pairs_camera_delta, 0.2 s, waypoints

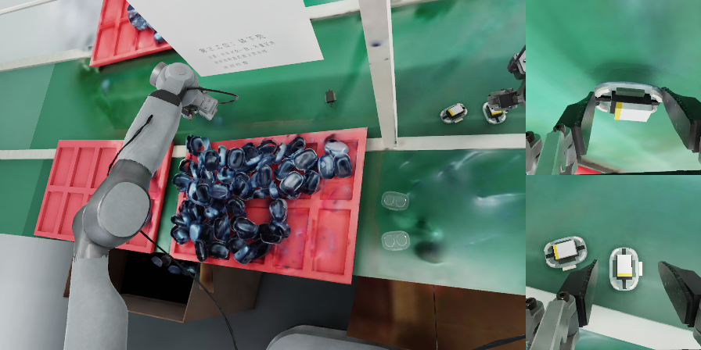R 504 -165 711, 26 -18 95, 92 -24 -30, 53. L -208 -220 1088, -6 -6 100, -51 86 2, 54. Camera 861, -36 -27 -89

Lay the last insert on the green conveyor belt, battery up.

R: position x=+0 y=+0 z=+0 rotation rx=-0.1 ry=+0.1 rz=+0.0 grip=+1 | L: position x=+2 y=+2 z=+8 rotation rx=-0.1 ry=+0.1 rz=-0.1 grip=-11
